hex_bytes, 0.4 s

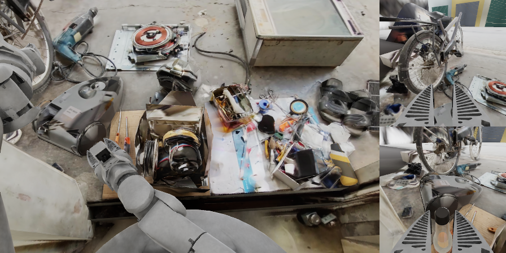R -302 659 286, -61 50 61, 71 0 71, 54. L -441 394 442, -49 43 76, 84 0 54, 45. Camera 827, 0 87 49, 100 0 0

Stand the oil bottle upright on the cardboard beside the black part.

8147FE7FA80081480080B8008008008008008009DD
